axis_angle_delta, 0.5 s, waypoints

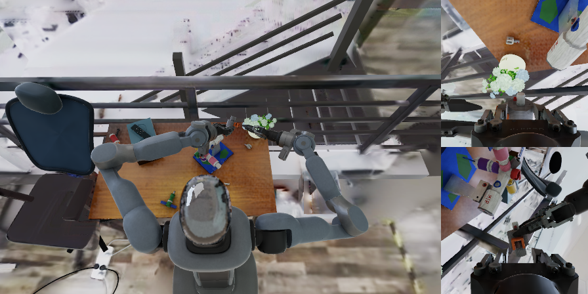R 529 -171 309, 51 82 -25, -20 40 89, 39. L 552 -98 280, 57 -51 -65, 49 84 -23, 42. Camera -157 -35 1370, 48 -1 -88, -2 -100 0

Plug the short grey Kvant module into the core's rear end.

right position: 2.8 1.2 0.6; rotation: -0.44 -0.85 0.29 9.9; gripper: 3.8
left position: 0.0 0.0 0.0; gripper: 0.0
